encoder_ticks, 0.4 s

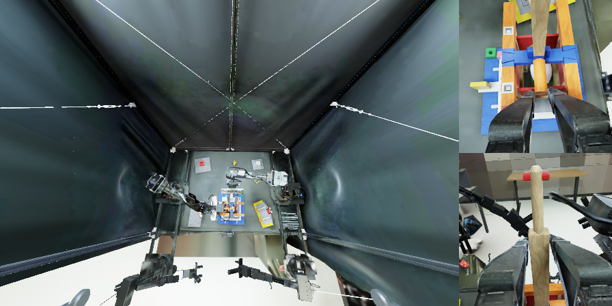R joints -11 23 -8 88 101 -104, -130 -16 324, -100 0 2, 0 100 -1, 21. L joints -26 -6 25 38 31 -51, -138 41 197, -1 -73 -68, -100 2 0, 13. Camera -180 15 1234, 43 -1 -90, 1 -100 1
1919,2304,1953,3052,3193,865,21,1748,1976,2336,2477,2405,1463,13

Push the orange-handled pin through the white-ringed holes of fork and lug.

1919,2304,1954,3052,3190,863,7,1751,1979,2331,2474,2402,1466,31
